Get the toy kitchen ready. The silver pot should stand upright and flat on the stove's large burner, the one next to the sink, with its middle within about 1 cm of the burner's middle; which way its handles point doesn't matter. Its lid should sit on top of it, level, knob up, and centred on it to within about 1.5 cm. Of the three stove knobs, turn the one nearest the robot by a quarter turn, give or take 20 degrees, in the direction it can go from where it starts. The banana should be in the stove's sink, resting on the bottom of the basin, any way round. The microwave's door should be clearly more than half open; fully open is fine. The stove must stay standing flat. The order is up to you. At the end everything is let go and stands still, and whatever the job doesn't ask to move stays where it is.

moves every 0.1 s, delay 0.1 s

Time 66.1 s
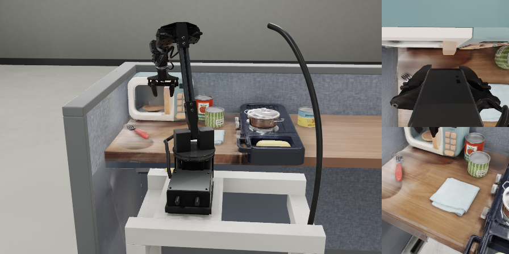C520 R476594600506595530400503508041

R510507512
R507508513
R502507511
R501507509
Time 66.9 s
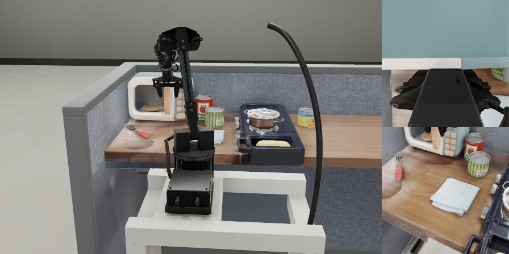C520 R480597607507595529401505509040

R496502500500499500490
R496501500500500500490
R496501500500500501490
R497501500500499501490
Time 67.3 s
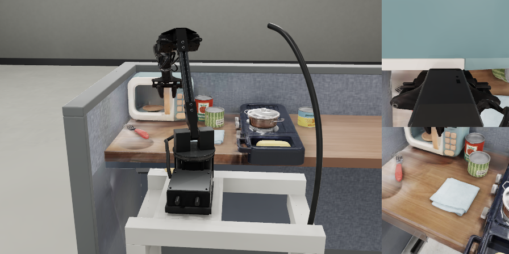C520 R479598607507595529401505509027

R498500499500499501490
R499501499500500501490
R500500500500501501491
R500501499499501501495
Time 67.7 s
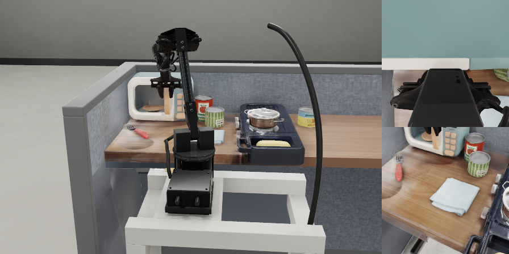C520 R478598607507595529400504509019

R500500499500500501495
R499500496500504501495
R498501492500508501505
R495501484500514500500
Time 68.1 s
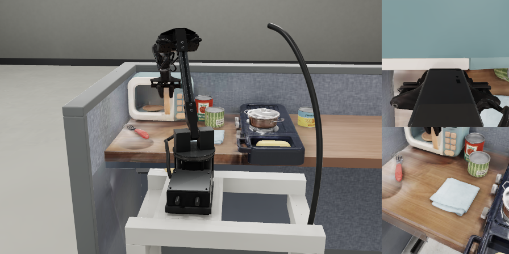C520 R478598606507595529401504511019

R492501477500520500500
R486500472500525500500
R482500470500528500500
R477500470500529500500
